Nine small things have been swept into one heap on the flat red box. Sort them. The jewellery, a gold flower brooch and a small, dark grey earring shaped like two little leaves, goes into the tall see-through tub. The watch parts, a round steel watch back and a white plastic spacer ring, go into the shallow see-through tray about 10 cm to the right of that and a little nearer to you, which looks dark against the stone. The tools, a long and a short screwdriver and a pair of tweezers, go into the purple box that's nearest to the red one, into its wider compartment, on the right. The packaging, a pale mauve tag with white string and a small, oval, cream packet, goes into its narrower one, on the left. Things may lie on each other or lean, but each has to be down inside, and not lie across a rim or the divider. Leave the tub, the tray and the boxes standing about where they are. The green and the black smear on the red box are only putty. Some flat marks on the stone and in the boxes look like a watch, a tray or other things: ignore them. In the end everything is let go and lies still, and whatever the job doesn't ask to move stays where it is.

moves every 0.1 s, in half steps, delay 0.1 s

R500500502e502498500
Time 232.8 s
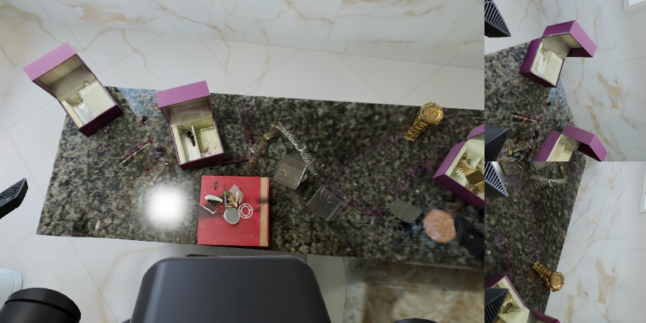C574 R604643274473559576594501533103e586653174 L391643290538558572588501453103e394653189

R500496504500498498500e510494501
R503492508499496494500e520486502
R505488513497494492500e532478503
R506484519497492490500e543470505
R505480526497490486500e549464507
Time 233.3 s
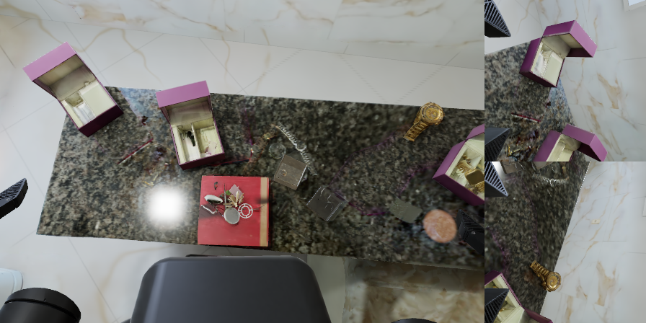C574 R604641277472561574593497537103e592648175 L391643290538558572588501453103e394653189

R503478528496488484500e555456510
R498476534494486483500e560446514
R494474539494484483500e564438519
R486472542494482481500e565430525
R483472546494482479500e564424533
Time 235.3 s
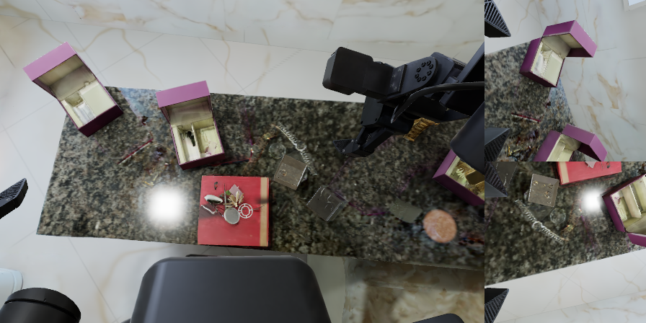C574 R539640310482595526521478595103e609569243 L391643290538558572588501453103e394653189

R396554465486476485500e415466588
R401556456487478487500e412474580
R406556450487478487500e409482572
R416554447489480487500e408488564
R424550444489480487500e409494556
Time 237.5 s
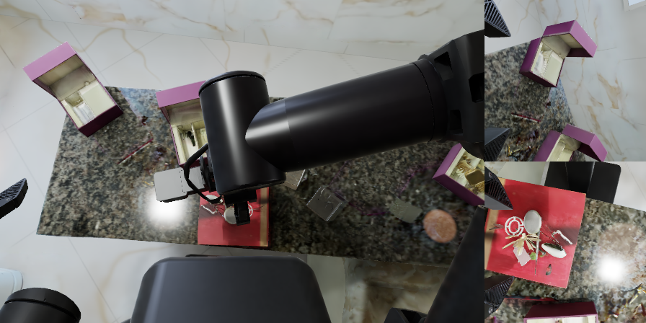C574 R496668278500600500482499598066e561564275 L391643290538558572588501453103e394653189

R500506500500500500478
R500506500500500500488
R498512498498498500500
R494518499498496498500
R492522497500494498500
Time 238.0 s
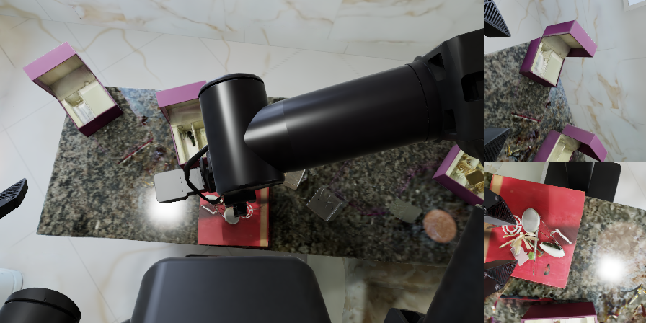C574 R495670278500600500481500598044e560565276 L391643290538558572588501453103e394653189

R490522497
R496524498
R500528500
R502522500
R500516500
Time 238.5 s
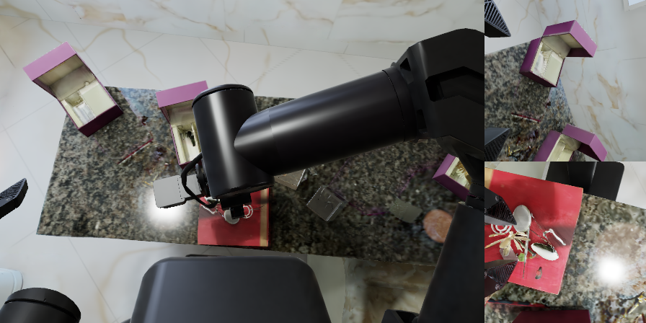C574 R494676278500600500479500598044e557568278 L391643290538558572588501453103e394653189

R500508502500498500460
R500504502500498500460
R500502498498500500466
R502502498498500500470
R502502500498500500470
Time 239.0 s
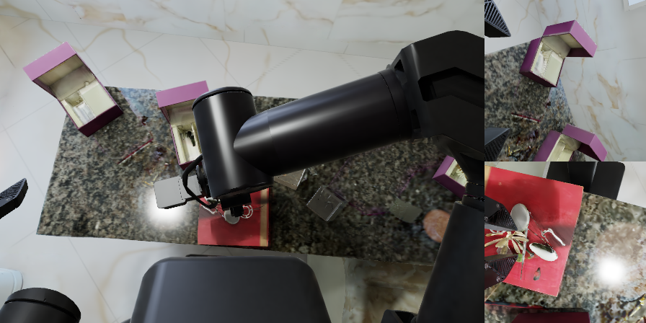C574 R494677278500600500478500598030e557569278 L391643290538558572588501453103e394653189

R502502500500500500470
R502496500
R502490500
R500478500
R498470502
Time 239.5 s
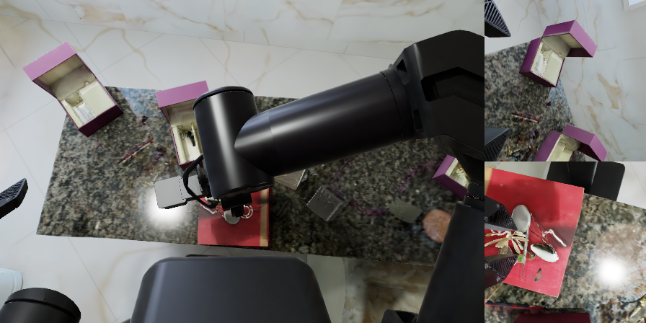C574 R494675278500600500478500598030e557568278 L391643290538558572588501453103e394653189

R498478502
R498480502
R500474500
R498466502
R498466502
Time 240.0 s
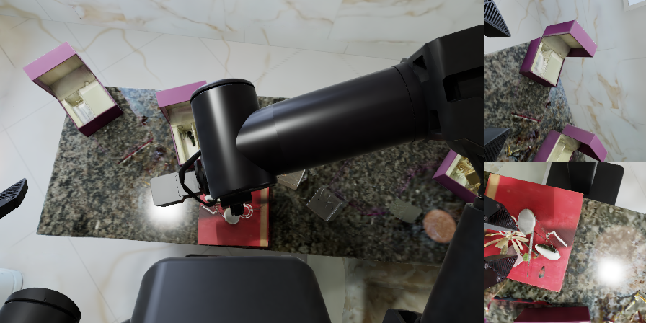C574 R494669278500600500478500598030e558565276 L391643290538558572588501453103e394653189

R498468502
R500468500
R500472500
R498484502500452502490
R498494502500406500490
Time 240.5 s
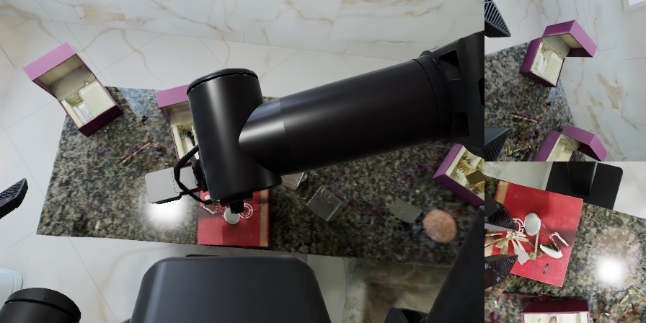C574 R493663279500600501470499595030e561561273 L391643290538558572588501453103e394653189

R503498490498380498490e552476474
R517500488499366494490e553478472
R529500491501406492490e538486480
R533504492501454490490e521492490
R514502499500492496490
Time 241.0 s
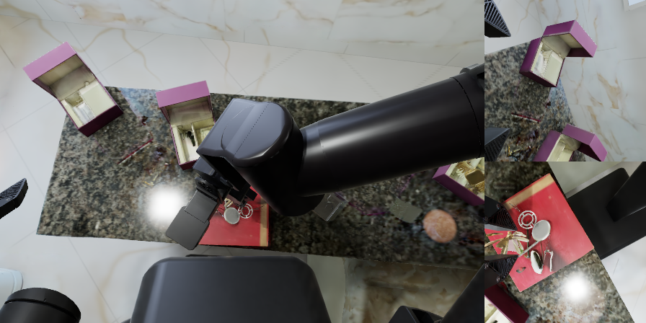C574 R494663278500600500414500551030e569559270 L391643290538558572588501453103e394653189

hold
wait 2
R505496508e512502499
R516494522500498504490e538514496
R535494541499496508490e569530491
R562498552497496508490e593544482
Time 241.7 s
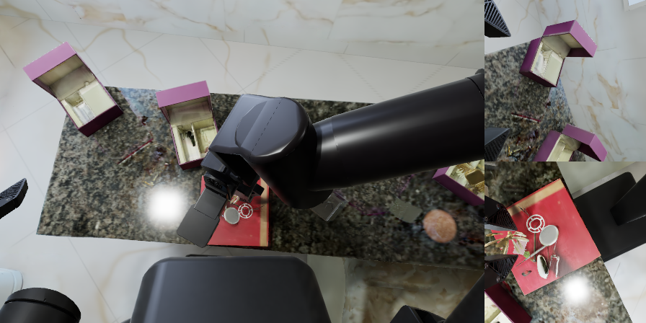C574 R497662282498600500412498548030e576562268 L391643290538558572588501453103e394653189

R588508555498498504490e601554471
R610520551498498500490e601558463
R614528536498498496490e588554458
R603528523499500494490e568546463
R568520511e541530473
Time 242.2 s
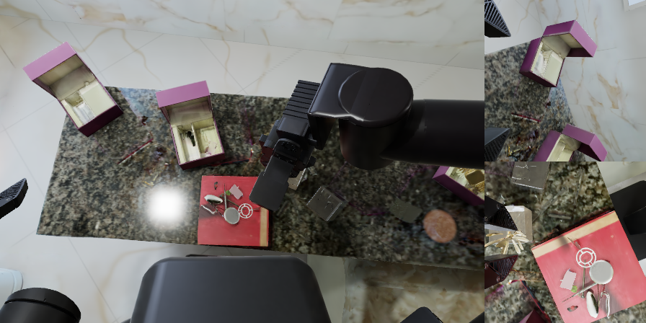C574 R523666294499600501410499544030e596573262 L391643290538558572588501453103e394653189

R526510503e517512490
R506502499
hold
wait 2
R500510500
R500520500
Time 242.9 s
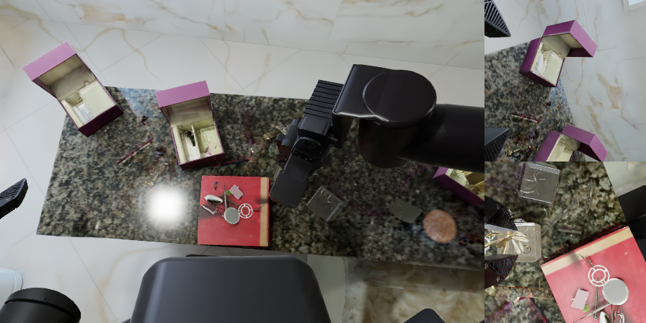C574 R527667294499600500410499544030e601576259 L391643290538558572588501453103e394653189

R500526500
R502526500
R500526500
R500524500
R500518500
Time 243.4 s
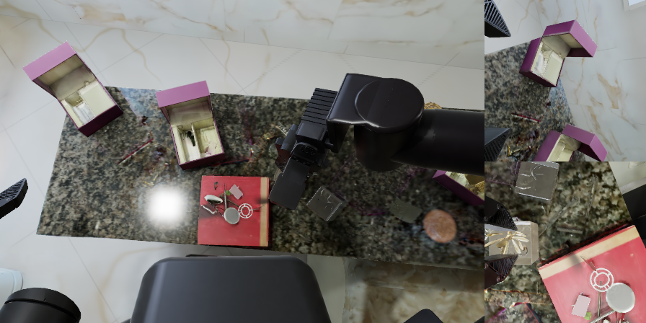C574 R527673294499600500410499544030e600578260 L391643290538558572588501453103e394653189

R500514500
R498512500
R498508500500500498514
hold
hold
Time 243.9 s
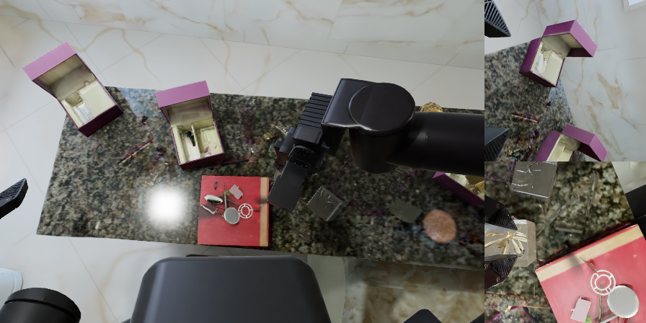C574 R527676294500600500410500544038e600579261 L391643290538558572588501453103e394653189

R500502500500502500495
R500502500500502500494
R500502500500500500495
hold
hold
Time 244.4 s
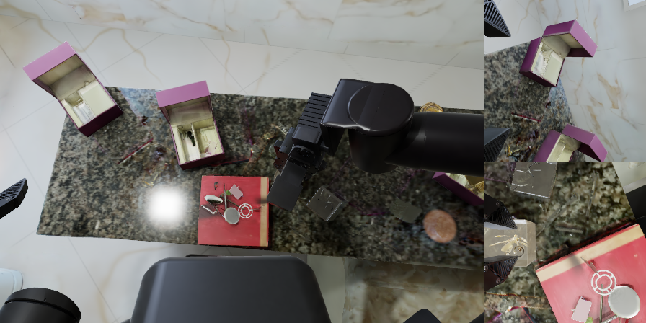C574 R527676294500600500411500545033e600579261 L391643290538558572588501453103e394653189

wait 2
R500494500
R500490500
R500480500
R500474500
R500470502
R500468502
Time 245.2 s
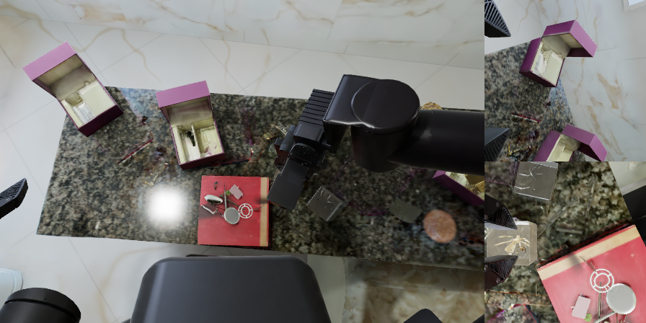C574 R527672294500600500411500545033e600577260 L391643290538558572588501453103e394653189

R498472502
R498484502
R500492500
R502496498
hold
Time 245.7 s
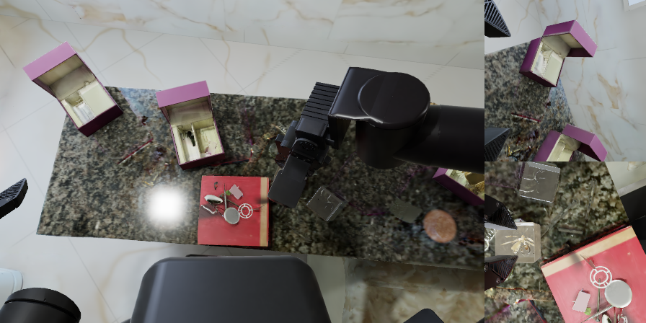C574 R527668294500600500411500545033e599575261 L391643290538558572588501453103e394653189

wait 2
R487498491e494496505
R455500473498500504500e478488516
R424506448e457480531
R420510428e442474538
R433514419e438474537
R456516430502496496500e445478528
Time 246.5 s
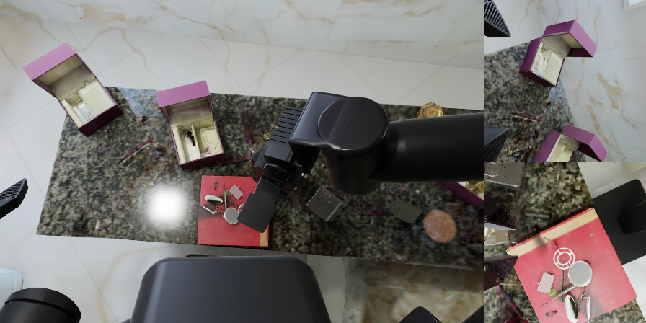C574 R511670281498600499411498546033e591572265 L391643290538558572588501453103e394653189

R479512456502496496500e462486518
R492504481e483494508
hold
hold
hold
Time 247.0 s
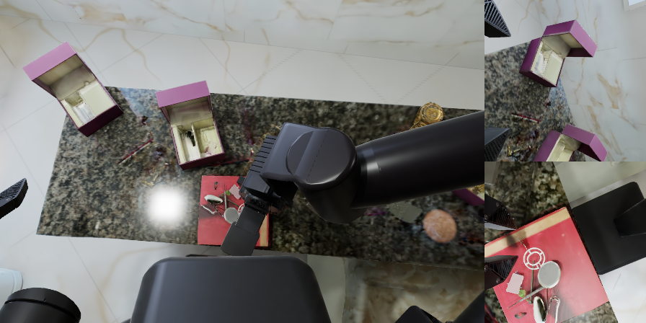C574 R509672275500600500410500544033e584571270 L391643290538558572588501453103e394653189

hold
R500500500500534500494
R500500500500568500494
R496500496500576500500
R494500497500574500500
R490500497500574502500
R485500496500576504500
